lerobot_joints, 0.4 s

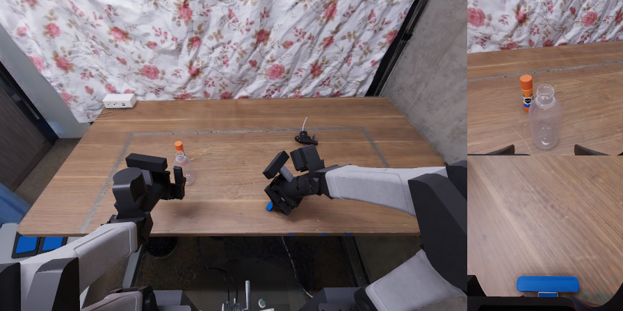R joints 19 91 45 -11 -19 -28, 304 -105 20, 37 48 -80, 80 -60 1, 55. L joints 4 69 19 34 15 5, 346 233 102, 94 -20 -27, -21 -98 -1, 74. Camera -66 37 637, 69 1 -73, -1 -100 -2
{"right_j1.pos": 19.1, "right_j2.pos": 91.5, "right_j3.pos": 45.0, "right_j4.pos": -11.4, "right_j5.pos": -19.4, "right_j6.pos": -28.3, "right_grip.pos": 74, "left_j1.pos": 4.1, "left_j2.pos": 68.8, "left_j3.pos": 18.5, "left_j4.pos": 33.9, "left_j5.pos": 15.4, "left_j6.pos": 4.9, "left_grip.pos": 100}

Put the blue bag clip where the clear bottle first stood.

{"right_j1.pos": 19.0, "right_j2.pos": 91.6, "right_j3.pos": 45.4, "right_j4.pos": -11.6, "right_j5.pos": -19.4, "right_j6.pos": -28.3, "right_grip.pos": 8, "left_j1.pos": 4.1, "left_j2.pos": 68.8, "left_j3.pos": 18.5, "left_j4.pos": 33.9, "left_j5.pos": 15.4, "left_j6.pos": 4.9, "left_grip.pos": 100}
